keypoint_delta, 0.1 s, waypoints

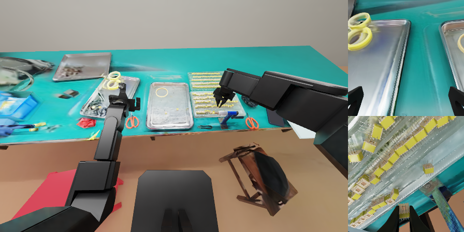R 277 522 386, 0 98 -22, 79 -14 -60, 11. L -244 477 393, -9 52 85, 99 16 1, 99. Base. Camera 596, 1 86 51, 100 -2 0

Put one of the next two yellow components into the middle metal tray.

R449499505504500505500504515 L500500501500502498500502498 B500500500
